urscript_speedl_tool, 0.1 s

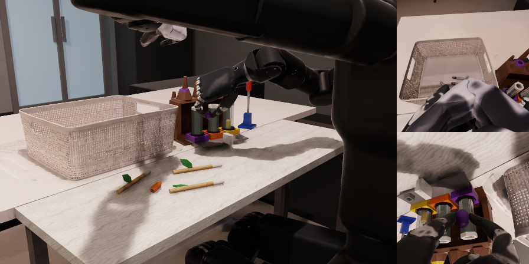R 26 247 1008, -16 84 52, -98 -7 -18, 14, tips 7 98 169, 8 137 178, -12 101 122, -23 102 122, -37 101 124. L -101 52 903, -51 59 62, 77 0 64, 38, tips 29 104 164, 31 166 168, 30 111 106, 50 114 101, 65 118 97. Camera 357, 0 28 96, 100 0 0

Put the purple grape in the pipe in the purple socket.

speedl(in_tool([-0.108, 0.017, 0.028, -0.10, -0.61, -0.14]), a=5) # right
rq_move(221) # right
set_thumb([0.000, 0.000, 0.000]) # right
set_index([0.000, 0.000, 0.000]) # right
set_middle([0.000, 0.000, 0.000]) # right
set_ring([0.000, 0.000, 0.000]) # right
set_little([0.000, 0.000, 0.000]) # right
speedl(in_tool([0.000, 0.000, 0.000, 0.00, 0.00, 0.00]), a=5) # left
rq_move(154) # left
set_thumb([0.000, 0.000, 0.000]) # left
set_index([0.000, 0.000, 0.000]) # left
set_middle([0.000, 0.000, 0.000]) # left
set_ring([0.000, 0.000, 0.000]) # left
set_little([0.000, 0.000, 0.000]) # left
